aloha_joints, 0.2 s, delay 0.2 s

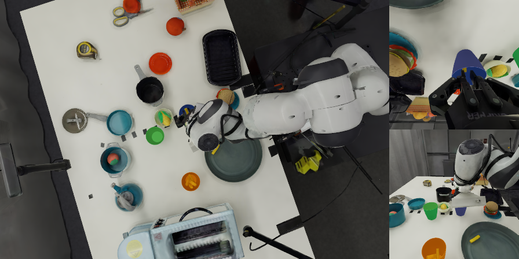R joints 19 32 -26 -125 -39 157 114, 557 -127 68, 7 -47 -88, 98 17 -1, 20. Camera 586 53 1369, -3 -8 -100, -95 32 0
[0.330, 0.563, -0.454, -2.186, -0.675, 2.748, 1.982, 0.23]

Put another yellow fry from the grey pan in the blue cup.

[0.312, 0.422, -0.419, -2.238, -0.664, 2.677, 1.844, 0.22]
